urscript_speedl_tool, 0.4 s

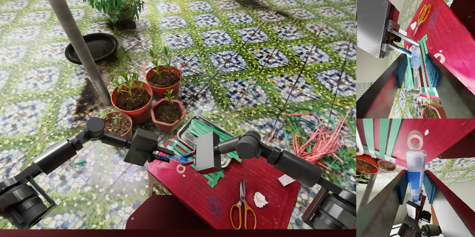R 31 689 284, -68 73 6, -9 0 -100, 25. L -39 663 290, 88 47 -8, -46 80 -38, 31. Base. Camera 815, 0 81 59, 100 0 0

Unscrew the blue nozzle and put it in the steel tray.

speedl(in_tool([0.000, 0.000, 0.000, 0.00, 0.00, 0.00]), a=5) # right
rq_move(193) # right
speedl(in_tool([-0.003, -0.008, 0.015, 0.00, -0.01, 0.02]), a=5) # left
rq_move(150) # left
set_base([0.000, 0.000, 0.000])
